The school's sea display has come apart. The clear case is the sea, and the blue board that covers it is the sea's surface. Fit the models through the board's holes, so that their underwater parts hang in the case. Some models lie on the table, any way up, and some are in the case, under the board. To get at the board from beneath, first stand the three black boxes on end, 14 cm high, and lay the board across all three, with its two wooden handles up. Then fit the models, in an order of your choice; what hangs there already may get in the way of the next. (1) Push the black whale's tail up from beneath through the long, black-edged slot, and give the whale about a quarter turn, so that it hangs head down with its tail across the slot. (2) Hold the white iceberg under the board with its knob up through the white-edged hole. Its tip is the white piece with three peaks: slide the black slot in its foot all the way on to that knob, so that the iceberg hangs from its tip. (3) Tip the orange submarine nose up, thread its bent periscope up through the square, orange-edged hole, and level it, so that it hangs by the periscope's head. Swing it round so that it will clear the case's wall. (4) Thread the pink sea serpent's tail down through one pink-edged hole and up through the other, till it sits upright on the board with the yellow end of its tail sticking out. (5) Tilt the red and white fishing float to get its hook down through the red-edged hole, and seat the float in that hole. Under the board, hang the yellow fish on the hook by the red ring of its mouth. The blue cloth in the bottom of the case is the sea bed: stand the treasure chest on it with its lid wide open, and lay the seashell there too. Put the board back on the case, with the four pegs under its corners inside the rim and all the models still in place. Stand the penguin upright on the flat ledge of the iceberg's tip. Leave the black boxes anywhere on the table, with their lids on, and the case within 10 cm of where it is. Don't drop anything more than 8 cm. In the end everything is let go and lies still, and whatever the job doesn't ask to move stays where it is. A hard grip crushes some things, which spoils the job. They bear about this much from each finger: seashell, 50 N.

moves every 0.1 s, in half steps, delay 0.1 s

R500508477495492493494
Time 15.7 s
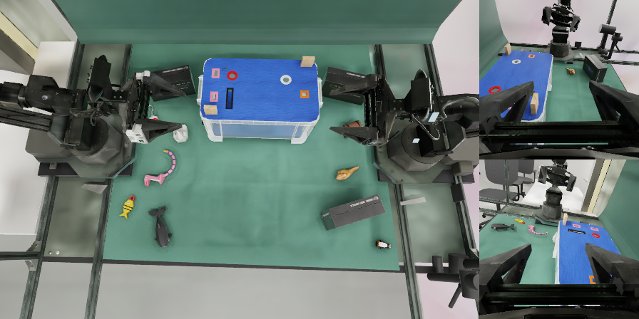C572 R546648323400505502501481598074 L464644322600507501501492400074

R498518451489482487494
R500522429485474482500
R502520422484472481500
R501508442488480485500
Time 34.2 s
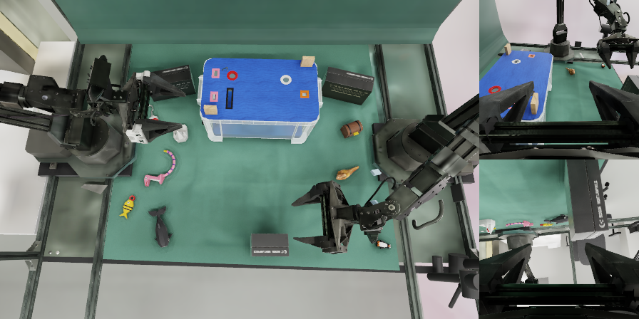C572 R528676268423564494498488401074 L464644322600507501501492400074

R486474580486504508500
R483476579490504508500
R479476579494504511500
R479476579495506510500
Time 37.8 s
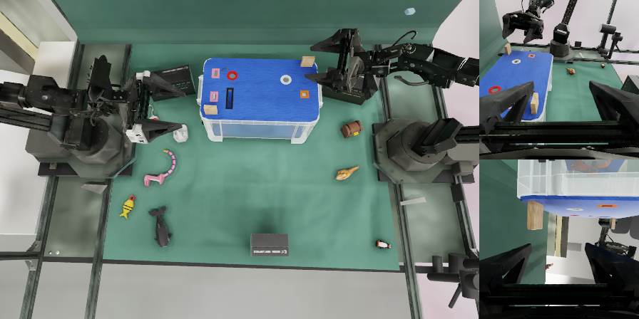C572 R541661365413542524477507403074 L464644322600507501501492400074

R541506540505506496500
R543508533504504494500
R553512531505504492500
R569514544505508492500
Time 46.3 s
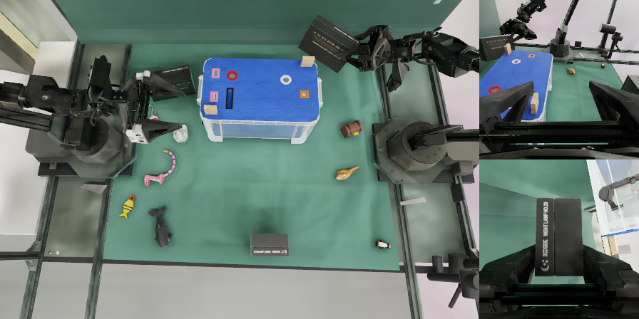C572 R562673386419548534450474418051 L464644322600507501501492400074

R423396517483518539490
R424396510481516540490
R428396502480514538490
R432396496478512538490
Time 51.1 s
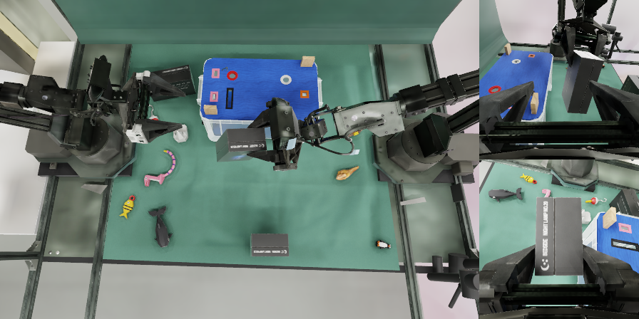C572 R501666306421561501491486599051 L464644322600507501501492400074

R504532477490504491490
R505530481489506489490
R508534482489508487490
R510538477489508487490
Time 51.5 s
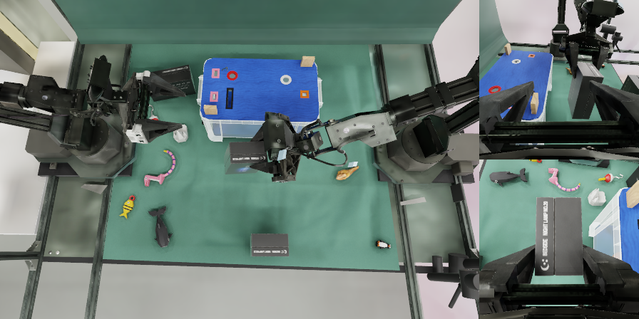C572 R503674303427568500493492599051 L464644322600507501501492400074

R508530477490506491490
R501508487492504497490
R501504491495504498490
R501504491495504498490
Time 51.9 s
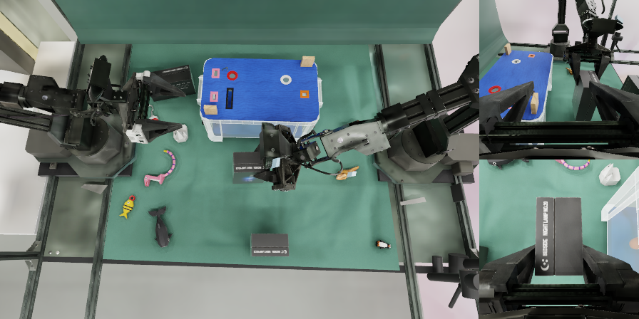C572 R505681300432574500496496600051 L464644322600507501501492400074

R501504491495504498490
R501500491
R497496493496504501490
R497496493496502501490
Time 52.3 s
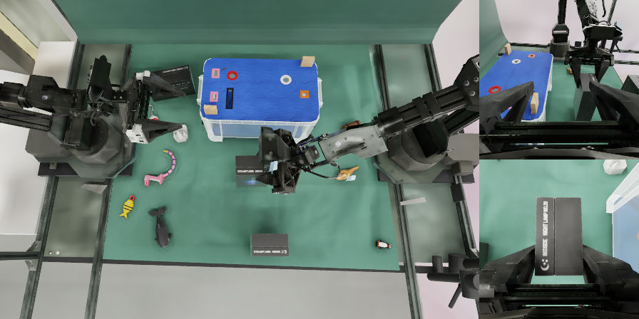C572 R507685298435576500498498600051 L464644322600507501501492400074

R497494493496502501490
R498492494496502501490
R498490494
R494486496
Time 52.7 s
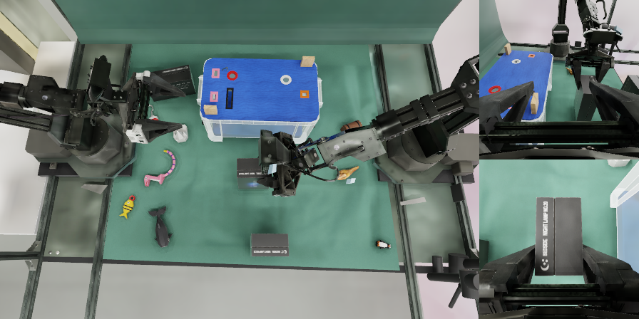C572 R508687297437578500498498600051 L464644322600507501501492400074

R493482498
R493482498
R490480497
R491478499
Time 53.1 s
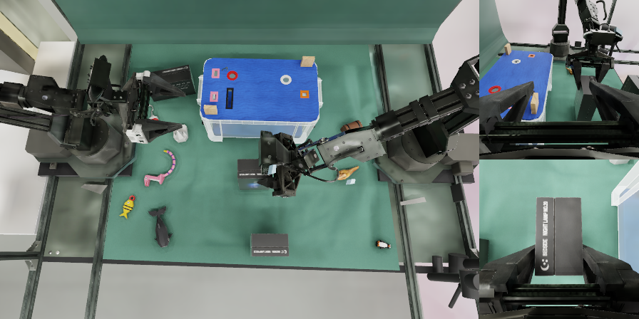C572 R508688297438578500499499600051 L464644322600507501501492400074

R493480498
R493480498
R493480498
R493484498
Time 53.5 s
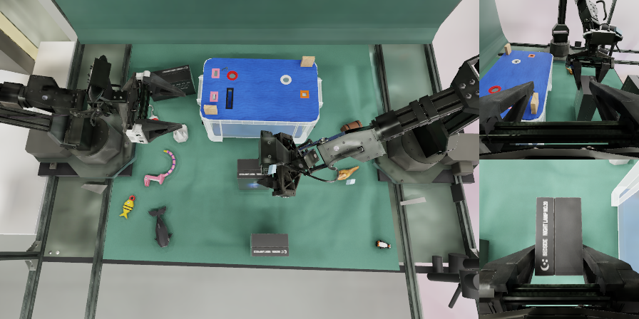C572 R507687297437578500499499600051 L464644322600507501501492400074

R495486498
R497490499
R497492499
hold
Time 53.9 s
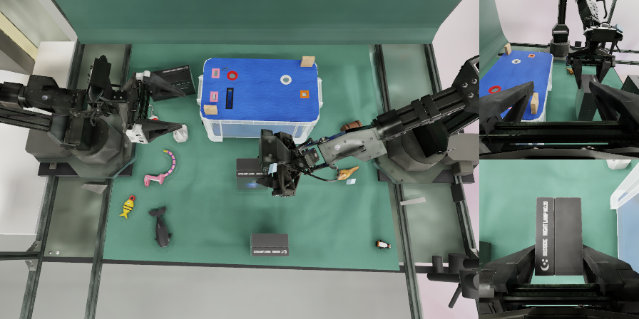C572 R507686297436577500499499600051 L464644322600507501501492400074

hold
hold
R500510500
R500516500
R501522502
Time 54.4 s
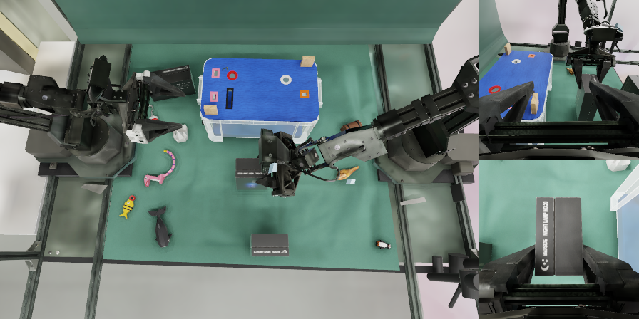C572 R506685297435576499499500600051 L464644322600507501501492400074

R505532502
R508538503502502493490
R508544503502502493490
R510546503502500493490
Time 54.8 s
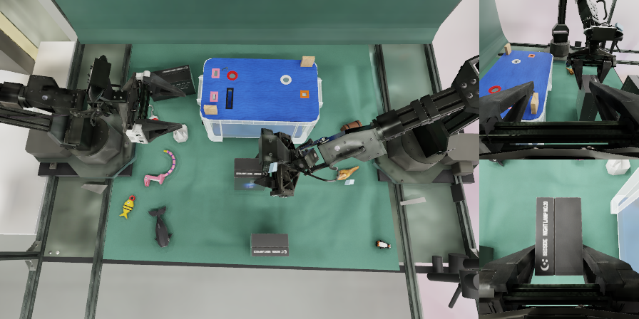C572 R505686297433575499500501600051 L464644322600507501501492400074

R510540503502498493490
R510534503503500492490
R510532505503500492490
R510530505503500492490
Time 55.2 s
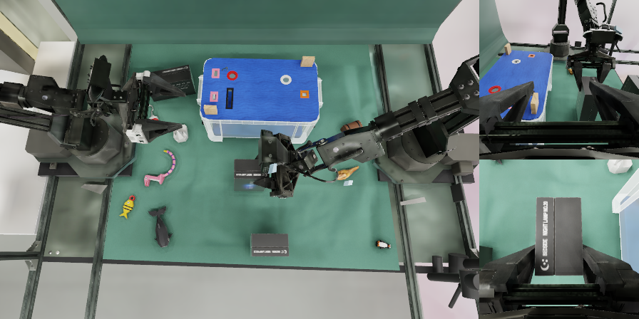C572 R505687297433574499499501600051 L464644322600507501501492400074

R512530504503500490490
R510530505503500492490
R508524503502500493490
R505514502
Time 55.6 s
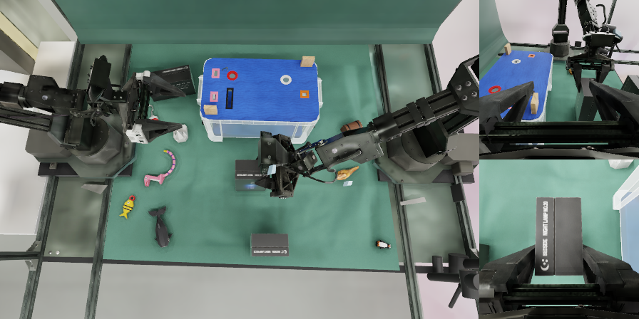C572 R506690297435576500499500600051 L464644322600507501501492400074

R503508501
hold
hold
hold
R500502500500500500525 L501498525506490498494
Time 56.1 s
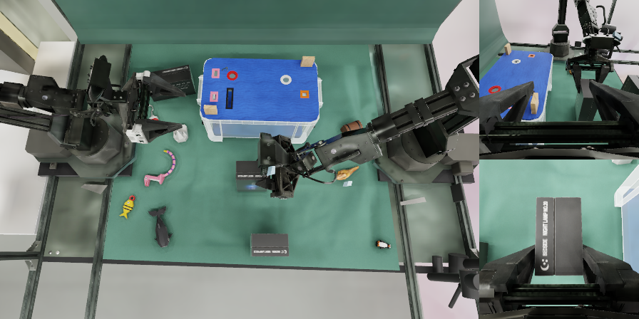C572 R507690297436577499499500600051 L464644322600507501501492400074

R501502502500500500525 L503494552511482496494
R503502501500500500520 L502492578517474494500
L499496591519470495500
L497500576518474495500
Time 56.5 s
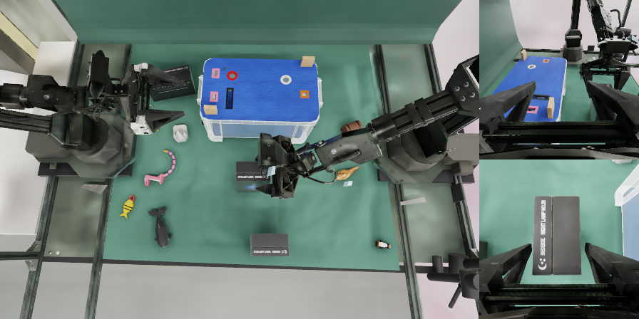C572 R507691297436577499499499600074 L465642332599502513513501401069

R511482500 L492502574518476497500
R523468500 L489502577519474499500
R526462501 L488502575517476500500
R532452499 L483504573518476502500
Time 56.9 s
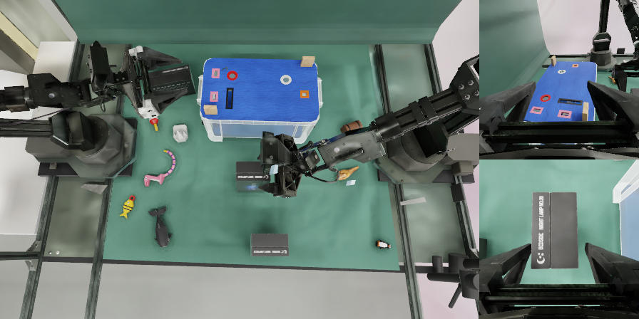C572 R509688298437577500500500600074 L463641345596497527527512405069

R537448496 L476506578520476503500
R536448494 L476508576519478504500
R537450501501502502500 L471514575517478506500
R535450508502502499500 L466520573517480511500
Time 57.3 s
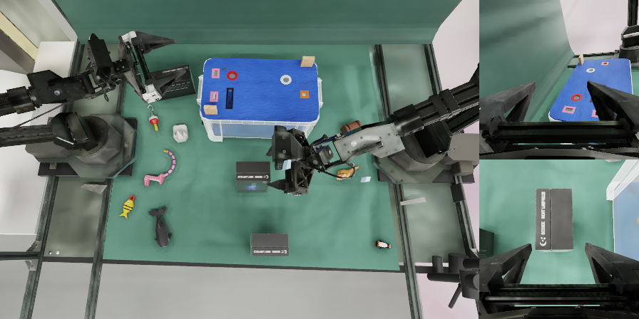C572 R515681298437577501500499600074 L460641357592495539539525411069

R537450512 L462524575515480511500
R542444520503504497500 L455534573512482515500
R548440524502506495500 L451540566508484516500
R550438530502508495500 L447546563505484519500
